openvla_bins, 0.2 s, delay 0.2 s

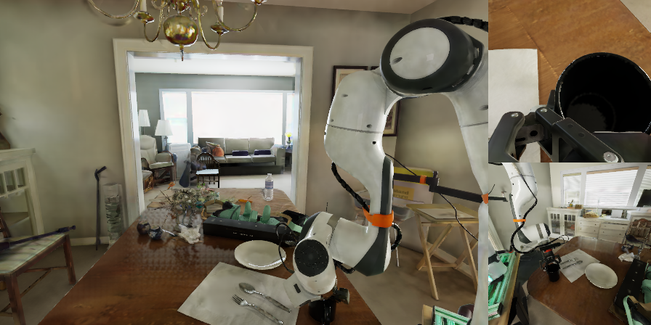R 243 406 729, 31 62 72, 88 9 -46, 83. Camera 592, 1 -98 -18

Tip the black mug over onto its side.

128 116 126 124 129 132 126
